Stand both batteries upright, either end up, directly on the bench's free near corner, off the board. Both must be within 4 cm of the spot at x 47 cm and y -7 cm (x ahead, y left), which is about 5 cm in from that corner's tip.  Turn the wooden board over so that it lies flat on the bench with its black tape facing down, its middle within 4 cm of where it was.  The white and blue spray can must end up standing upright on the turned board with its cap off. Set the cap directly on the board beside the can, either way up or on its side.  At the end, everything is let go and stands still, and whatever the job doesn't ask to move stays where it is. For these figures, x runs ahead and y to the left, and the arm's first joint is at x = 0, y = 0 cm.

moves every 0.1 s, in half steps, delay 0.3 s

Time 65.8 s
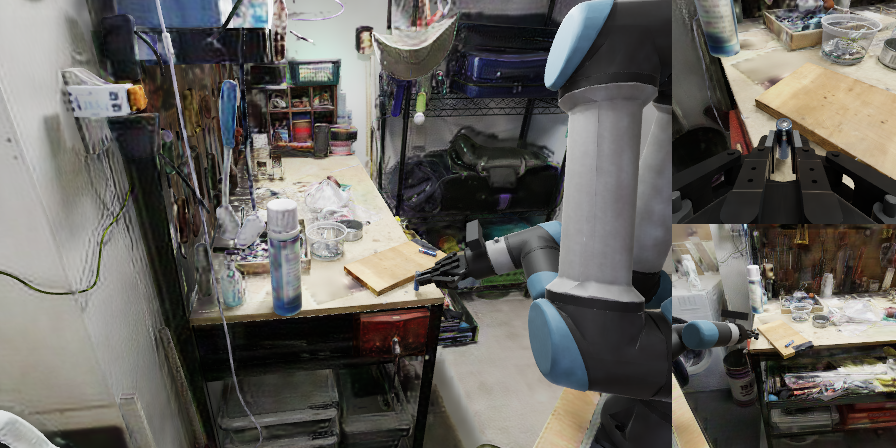C525 R547627442418550527531499595013

R498504498
R498504496
hold
hold
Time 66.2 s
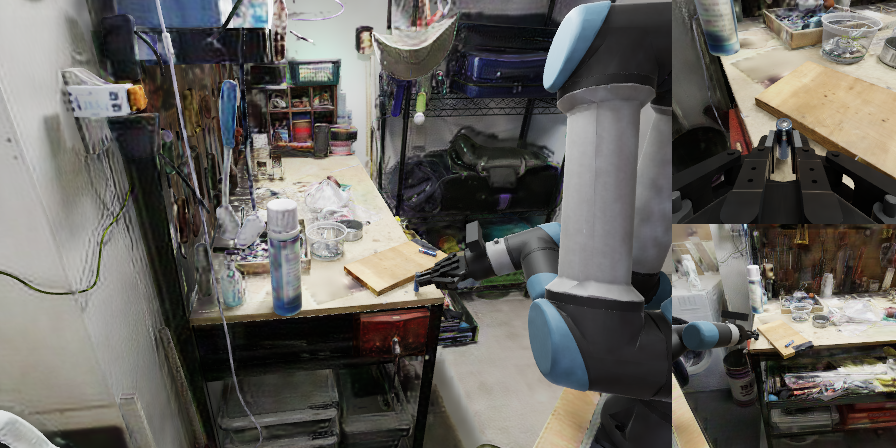C525 R547627442418550527531499595013

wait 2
R500500500500500500515
R500500500500500500515
R500500500500500500515
R500500500500500500507
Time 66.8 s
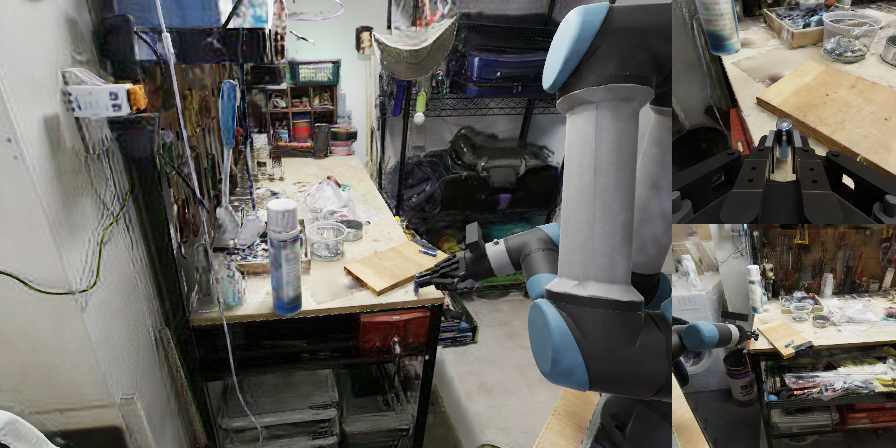C525 R547627441418550527531500595013

hold
hold
hold
hold
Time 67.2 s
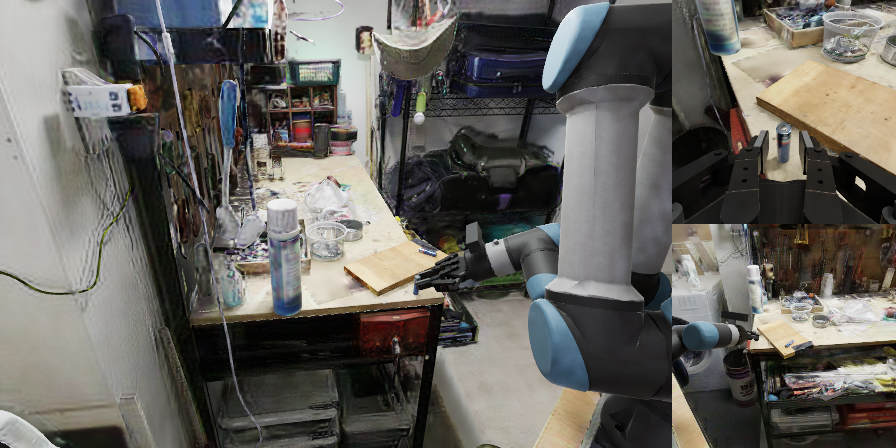C525 R547627441418550527531500595028

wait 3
R502488500
R504476498
R510440496
R514414496
R512430498
R508468500
R504498502
